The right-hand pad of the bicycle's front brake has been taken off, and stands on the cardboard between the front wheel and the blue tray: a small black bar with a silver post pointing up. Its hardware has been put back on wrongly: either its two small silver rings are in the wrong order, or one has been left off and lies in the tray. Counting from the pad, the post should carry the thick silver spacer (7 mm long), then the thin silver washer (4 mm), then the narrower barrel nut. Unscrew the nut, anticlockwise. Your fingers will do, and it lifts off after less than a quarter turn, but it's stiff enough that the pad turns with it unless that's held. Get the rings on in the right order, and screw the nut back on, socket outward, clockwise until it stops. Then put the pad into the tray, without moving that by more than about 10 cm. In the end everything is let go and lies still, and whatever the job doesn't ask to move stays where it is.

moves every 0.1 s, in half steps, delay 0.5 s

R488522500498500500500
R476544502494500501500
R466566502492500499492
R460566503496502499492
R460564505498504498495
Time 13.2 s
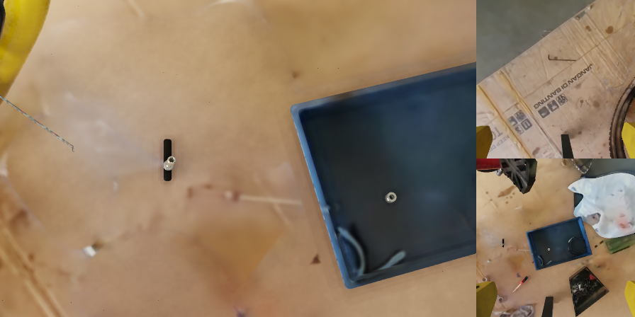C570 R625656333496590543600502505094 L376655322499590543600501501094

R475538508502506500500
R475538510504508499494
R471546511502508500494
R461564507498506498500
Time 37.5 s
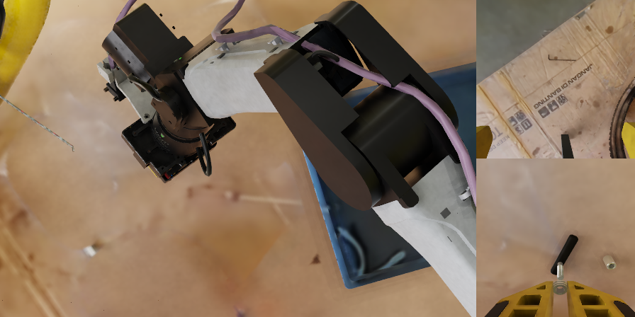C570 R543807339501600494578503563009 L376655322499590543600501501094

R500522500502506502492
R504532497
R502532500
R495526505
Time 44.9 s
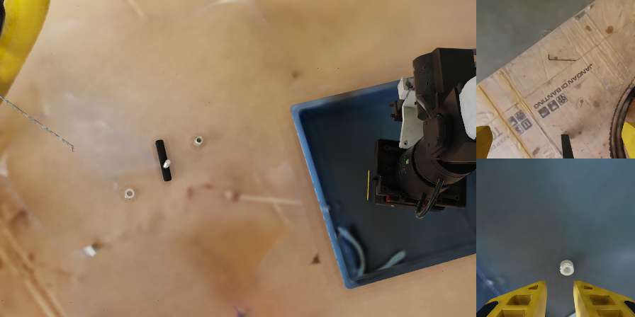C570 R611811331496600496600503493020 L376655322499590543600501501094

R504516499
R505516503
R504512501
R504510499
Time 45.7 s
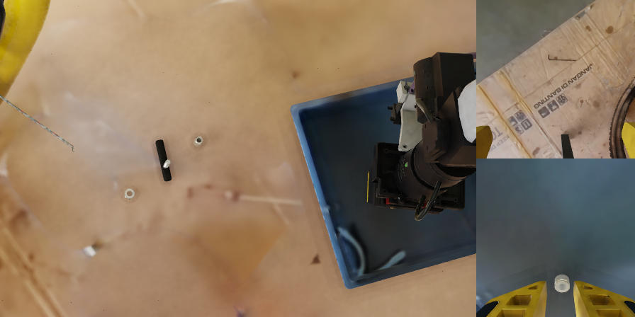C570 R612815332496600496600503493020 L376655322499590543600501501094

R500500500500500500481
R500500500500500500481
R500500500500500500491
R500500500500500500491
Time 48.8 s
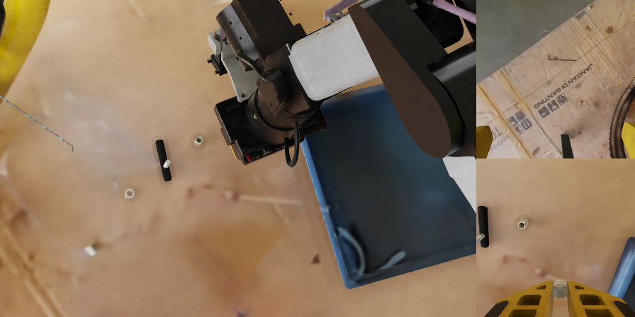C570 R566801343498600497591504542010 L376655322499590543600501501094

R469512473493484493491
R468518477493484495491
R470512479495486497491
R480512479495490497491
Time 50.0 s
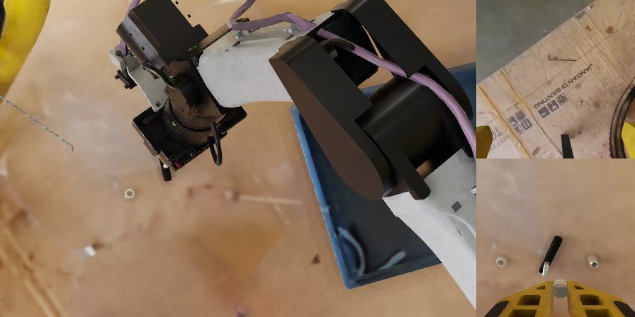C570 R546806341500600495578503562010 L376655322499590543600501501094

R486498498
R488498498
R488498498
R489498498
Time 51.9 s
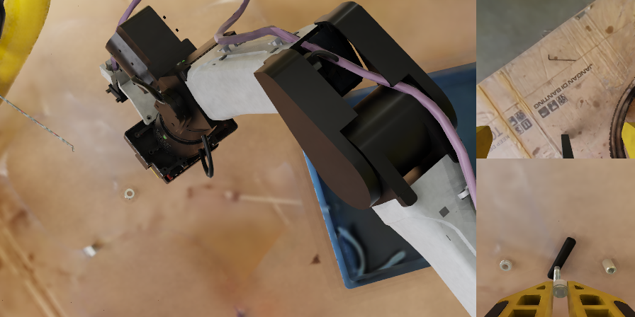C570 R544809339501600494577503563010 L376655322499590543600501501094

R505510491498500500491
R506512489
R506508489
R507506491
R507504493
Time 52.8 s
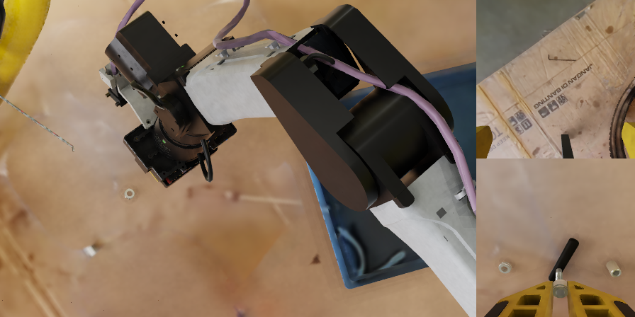C570 R544810339500600494577503563010 L376655322499590543600501501094

R507504493
R493472507
R482442523
R485450519
R485460519
R483468521
R483474521505500503491
R483480521507500505491
R485484519507500505491
R487488516507500505491
R488488512
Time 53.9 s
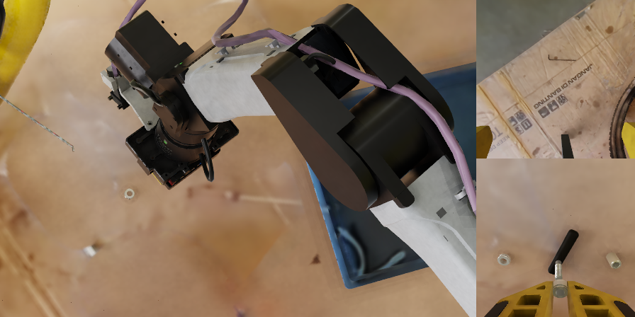C570 R545810337503600492578503563010 L376655322499590543600501501094

R490488512
R490486512
R491486510
R491486510
R491486508
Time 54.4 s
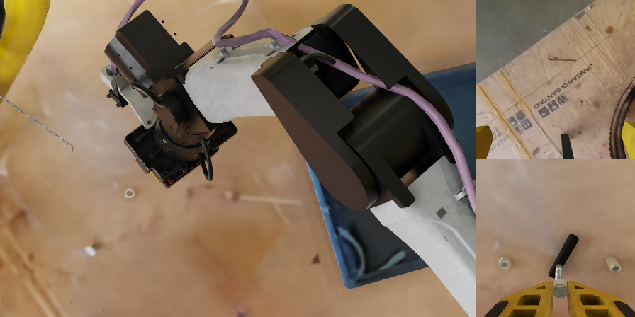C570 R544810338501600493577503563010 L376655322499590543600501501094

R491486508
R491486508
R493486507
R493488507
R491488508
R491488510
R493490507
R497494505
hold
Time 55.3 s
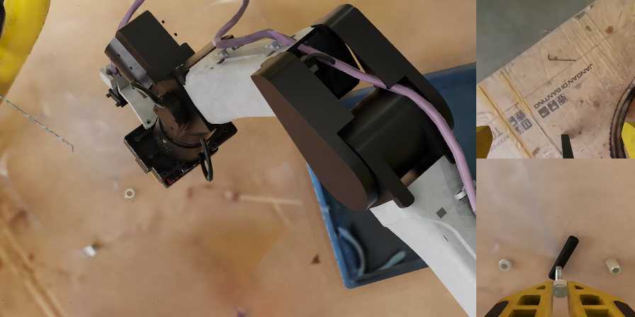C570 R544810338501600493578503563010 L376655322499590543600501501094

hold
hold
hold
hold
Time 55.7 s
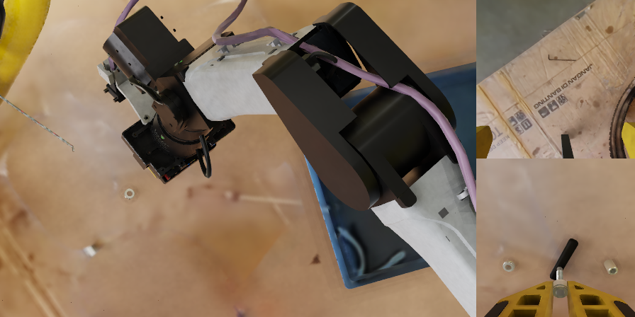C570 R543809339500600494577503563010 L376655322499590543600501501094

R502506498
R505512495
R505512493
R505512493
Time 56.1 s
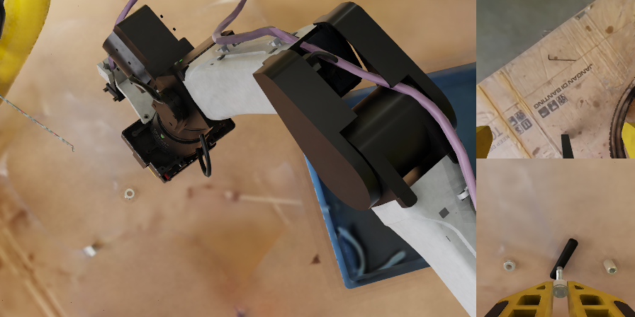C570 R543808339500600494577503563010 L376655322499590543600501501094

R505512493
R507512493
R507512493
R507512493
R505510493
R505510495
R505508493
R505508493
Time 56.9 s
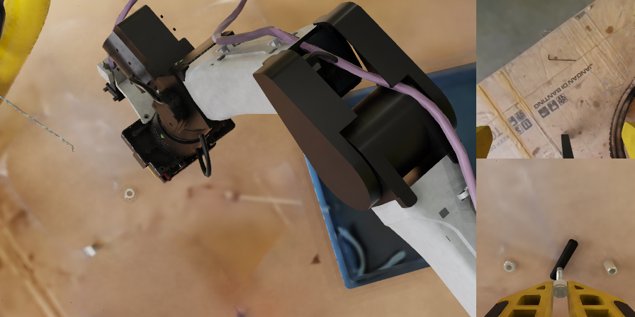C570 R543808339500600495577503563010 L376655322499590543600501501094

R505508493
R505508493
R505508493
R505508495
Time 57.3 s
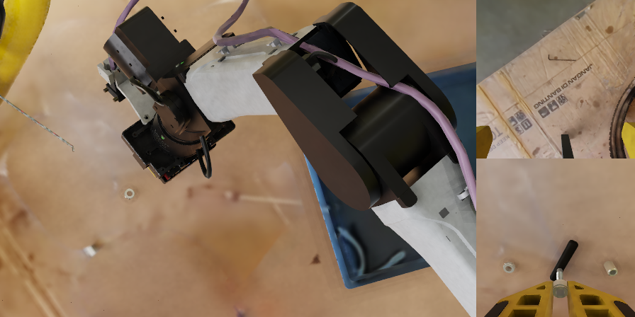C570 R543809339500600495577503563010 L376655322499590543600501501094

R505506495
hold
hold
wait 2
R500500500
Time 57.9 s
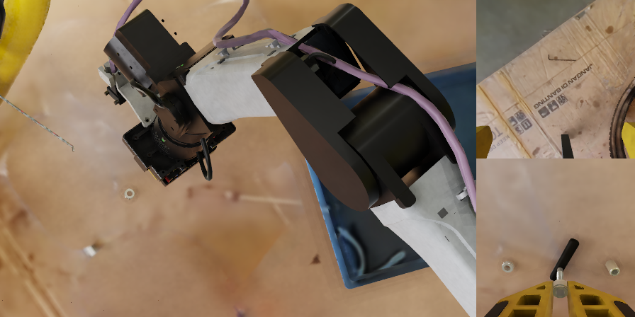C570 R544810339500600495577503563010 L376655322499590543600501501094

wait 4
R503504495
R507508493498500498491
R507506493
R503504495
R502504498
R502502498
R502502498
hold
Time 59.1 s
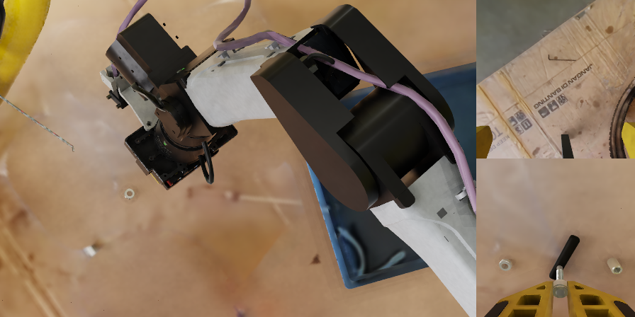C570 R544810338500600494577503563010 L376655322499590543600501501094

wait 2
R502504500
R500506500
R498510502
R497512505502500502491
R497512505
R495510505
R491506510
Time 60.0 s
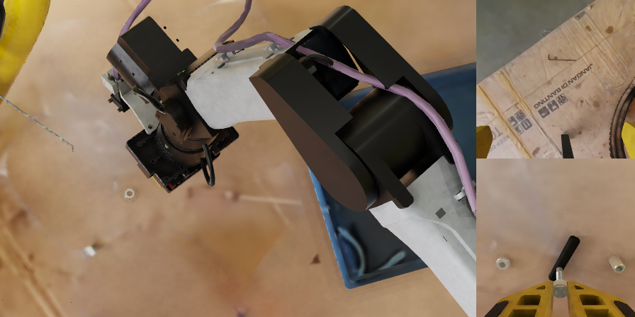C570 R545811337501600493578503563010 L376655322499590543600501501094

R490504512
R489500510
R491498510
R493498507
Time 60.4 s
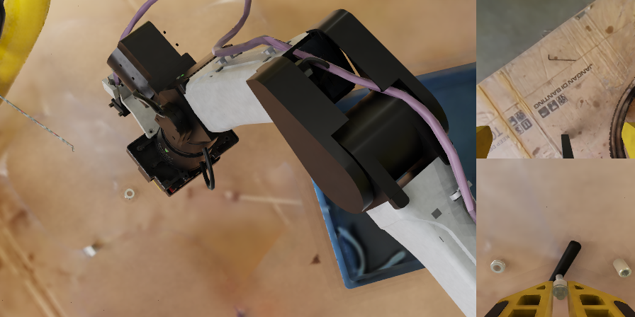C570 R546813336502600493578503563010 L376655322499590543600501501094

R491498508
R493498507
R493498507
R493498507
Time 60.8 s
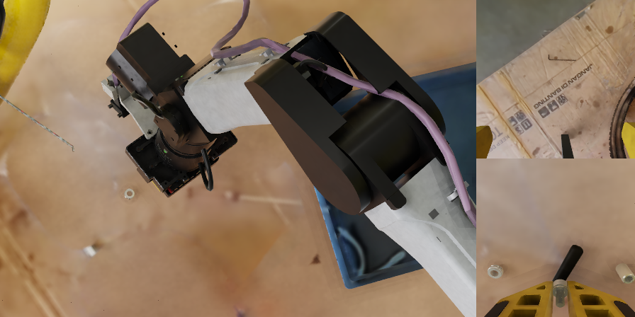C570 R545815337502600493578503563010 L376655322499590543600501501094

R495498505
R496498503
R496498503
hold
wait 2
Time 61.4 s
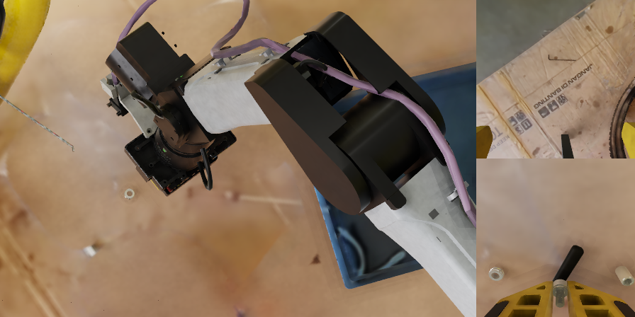C570 R545814337501600494578503563010 L376655322499590543600501501094

R500498500500500500515
R500498500500500500515
R500498500500500500513
hold
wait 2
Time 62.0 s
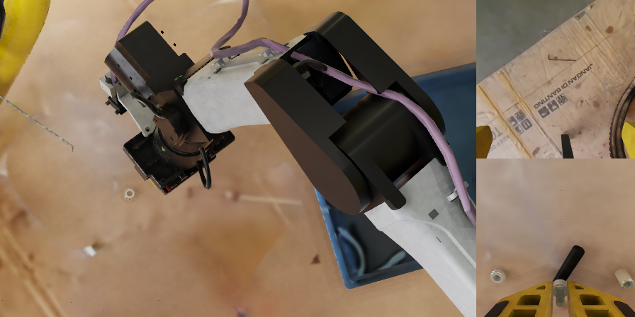C570 R544814338500600494577503563010 L376655322499590543600501501094

R492470512
R483442521
R481426519
R475412518
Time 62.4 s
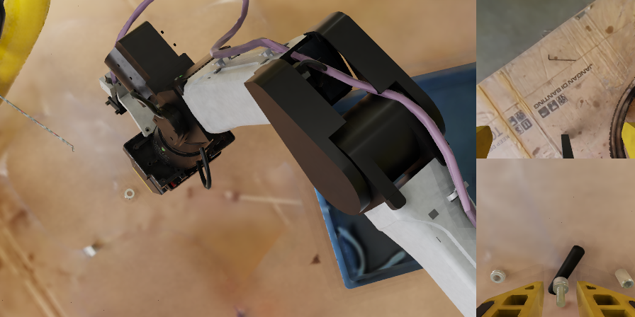C570 R544814338500600494577503563024 L376655322499590543600501501094

R457424497
R444448471
R451488449500500500495
R466512445498502498495
R486512466
R503526483498506498500
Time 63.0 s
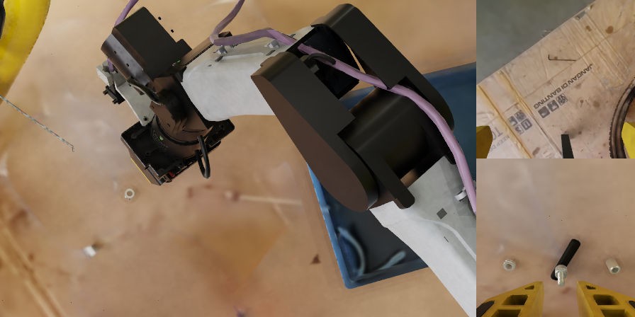C570 R542807339501600494578503563024 L376655322499590543600501501094

R514538489
R519544491
R519542491
R512528498
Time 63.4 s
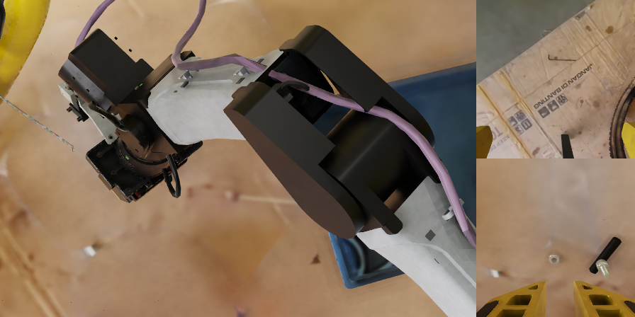C570 R533804332500600495576503565019 L376655322499590543600501501094

R505522505
R501520508
R503524506
R507528503
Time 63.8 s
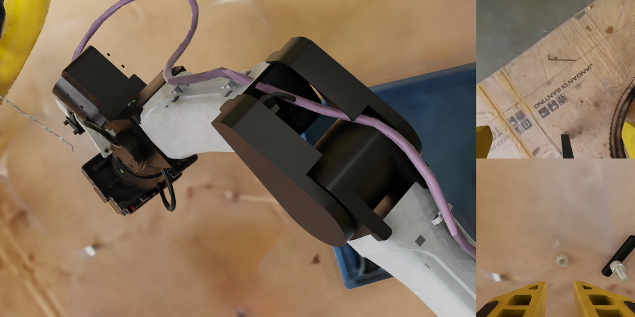C570 R534809329501600494577503564019 L376655322499590543600501501094

R510526500
R510520500
R508512501
R507508503
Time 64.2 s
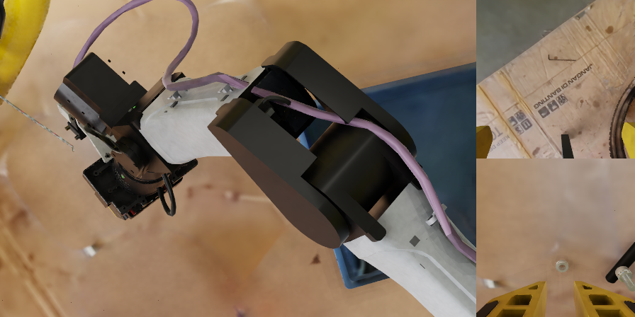C570 R534811329500600494577503564019 L376655322499590543600501501094

R505506503
R507508503
R506508501
R506506501
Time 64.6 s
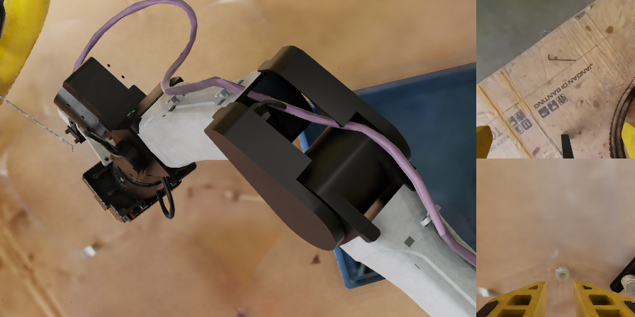C570 R534814329501600494577503564019 L376655322499590543600501501094

R506502501
R503500504
hold
hold
hold
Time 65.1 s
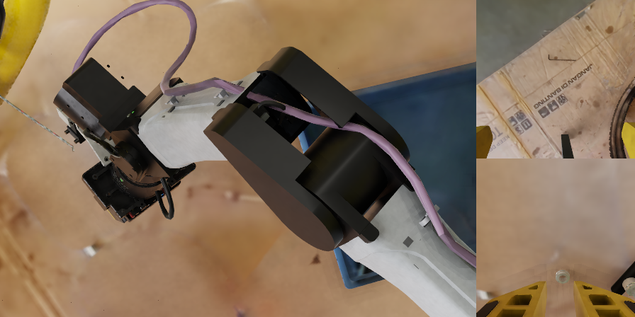C570 R534815329501600494577503564019 L376655322499590543600501501094

hold
R500506500
R500510500
R500516498
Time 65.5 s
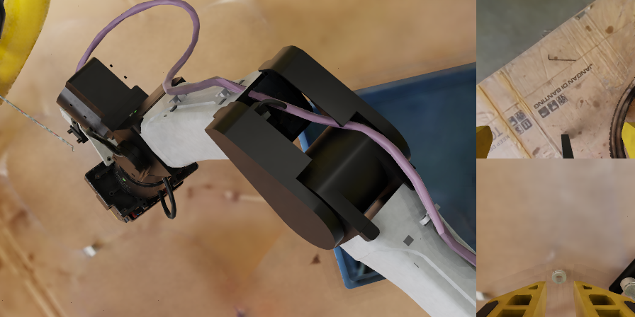C570 R535815329501600494577503563019 L376655322499590543600501501094

R502516498
R502514498
R502508498
R502502498
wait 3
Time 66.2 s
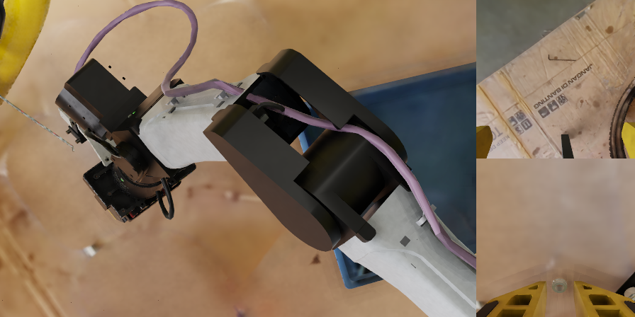C570 R535817330500600494577503563019 L376655322499590543600501501094

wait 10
R502500498500500500481
R500500498500500500481
R500500500500500500491
R498500500500500502491
R498500500500500502491
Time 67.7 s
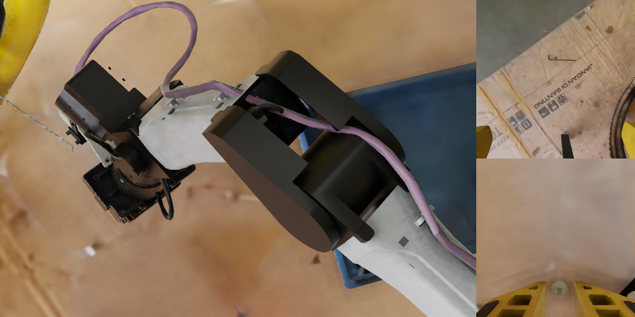C570 R535818330501600494577503563019 L376655322499590543600501501094

R488470512
R477442522
R477426522
R474412527
R482414537505500505491
R495426545505500505491
R515448554
